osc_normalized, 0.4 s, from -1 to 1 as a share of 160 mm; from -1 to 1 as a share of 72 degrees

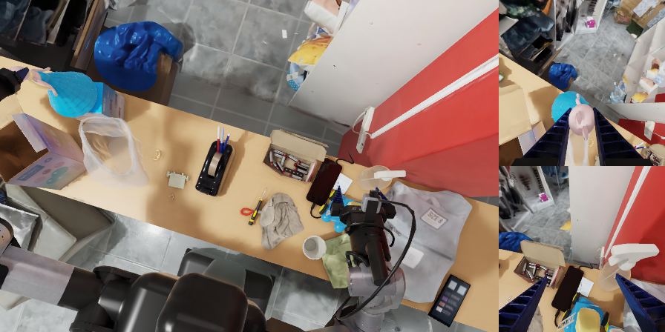R 440 -318 254, 79 21 -58, 25 -97 -1, 103. L 449 583 453, 69 12 -71, 47 -83 31, 35. Camera 307 -56 1338, 10 5 -99, 30 -95 -2

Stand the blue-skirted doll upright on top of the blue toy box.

[0.000, 0.000, 0.000, 0.000, 0.000, 0.000, -1.00, 0.000, -0.004, -0.029, 0.000, 0.000, 0.000, 1.00]
